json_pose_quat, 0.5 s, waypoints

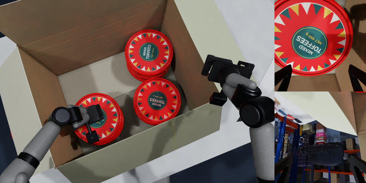R 550 -273 627, 68 -18 -71, 24 97 -1, 89. L 404 216 313, -3 7 -100, -35 94 7, 88. Camera 320 5 1356, 19 0 -98, -2 -100 0
{"right": {"position": [0.550, -0.273, 0.627], "rotation": [0.377, 0.112, 0.918, -0.051], "gripper": 0.089}, "left": {"position": [0.404, 0.216, 0.313], "rotation": [0.007, 0.176, -0.984, -0.036], "gripper": 0.088}}

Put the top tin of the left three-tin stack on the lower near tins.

{"done": true}
